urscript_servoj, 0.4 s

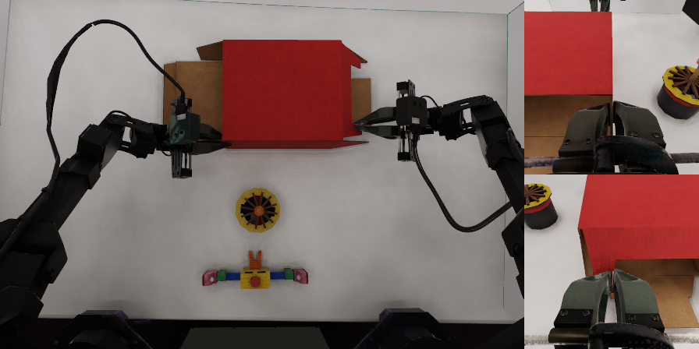R joints -14 38 4 -123 -73 47, 447 -220 89, 2 82 -58, 100 -2 0, 0. L joints -6 36 14 108 -62 -48, 415 61 84, -1 -85 -53, -100 1 0, 3. Camera 298 -4 854, 7 -1 -100, -1 -100 1
servoj([-0.2394, 0.6706, 0.0763, -2.1551, -1.2793, 0.8154]) # right
rq_move(255) # right
servoj([-0.1072, 0.6312, 0.2367, 1.8786, -1.0789, -0.8406]) # left
rq_move(245) # left

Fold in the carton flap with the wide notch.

servoj([-0.1705, 0.6785, 0.1029, -2.1134, -1.2314, 0.8093]) # right
servoj([-0.0981, 0.6415, 0.2319, 1.8779, -1.0751, -0.8275]) # left
rq_move(255) # left
